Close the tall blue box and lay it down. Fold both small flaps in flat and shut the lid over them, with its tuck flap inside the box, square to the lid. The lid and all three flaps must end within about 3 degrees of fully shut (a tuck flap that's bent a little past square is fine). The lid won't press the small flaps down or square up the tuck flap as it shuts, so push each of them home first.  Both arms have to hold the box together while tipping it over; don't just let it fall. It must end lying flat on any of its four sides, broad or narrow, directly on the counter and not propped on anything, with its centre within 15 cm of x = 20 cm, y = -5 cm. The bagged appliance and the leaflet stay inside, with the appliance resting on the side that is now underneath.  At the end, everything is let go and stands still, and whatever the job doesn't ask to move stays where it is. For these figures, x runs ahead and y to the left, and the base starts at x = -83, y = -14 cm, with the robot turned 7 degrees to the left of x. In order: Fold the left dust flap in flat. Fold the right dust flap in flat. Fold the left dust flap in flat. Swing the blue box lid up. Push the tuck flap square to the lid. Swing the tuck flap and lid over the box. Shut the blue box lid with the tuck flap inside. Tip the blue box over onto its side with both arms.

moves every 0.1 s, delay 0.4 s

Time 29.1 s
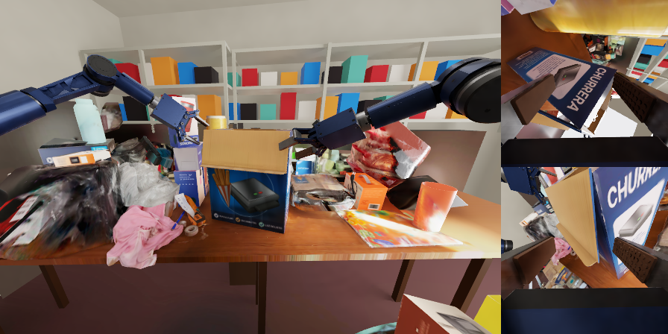C517 R525528365429545554570543557076 L456520412565559547534421551075 E500517

R500506499501499500500 L499506498498499499500
R500506499 L499505499
R500505500 L499505499499499499500
R500504500 L500504499498499499500
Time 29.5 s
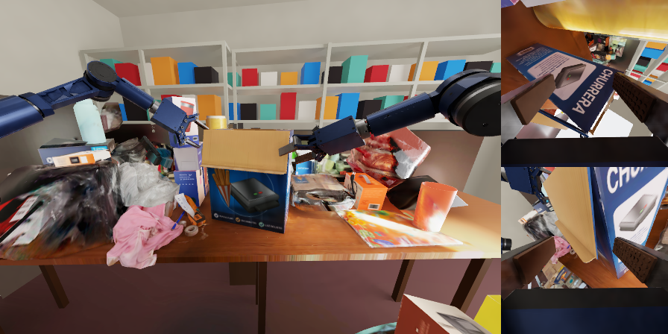C517 R525531364428545554570542558076 L456523411566559547530422555075 E500517

R500504499501499500500 L500504499498499499500
R500504499 L500504499
R500504500 L500504499
R499503500 L499503500499499499500
